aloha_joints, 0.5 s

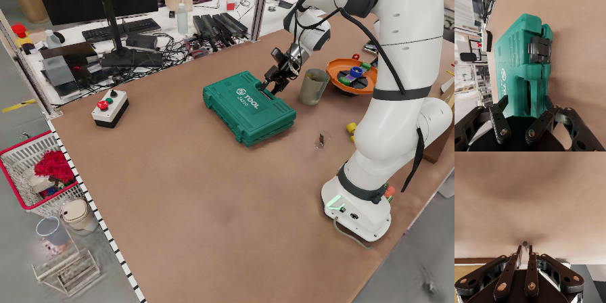R joints 8 25 17 -139 7 118 12, 218 -356 16, -71 -11 -69, 16 -99 0, 20. L joints -14 32 -20 -113 52 106 -59, 510 396 79, 6 70 -71, -6 -71 -70, 88. Camera -51 1145 757, 46 -46 -76, -63 -77 8
[-0.237, 0.562, -0.350, -1.976, 0.906, 1.856, -1.034, 1.00, 0.140, 0.432, 0.289, -2.427, 0.118, 2.065, 0.203, 0.22]

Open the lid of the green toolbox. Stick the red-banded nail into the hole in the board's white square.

[-0.126, 0.351, -0.382, -2.084, 0.788, 1.948, -0.874, 1.00, 0.140, 0.431, 0.289, -2.428, 0.118, 2.065, 0.203, 0.00]
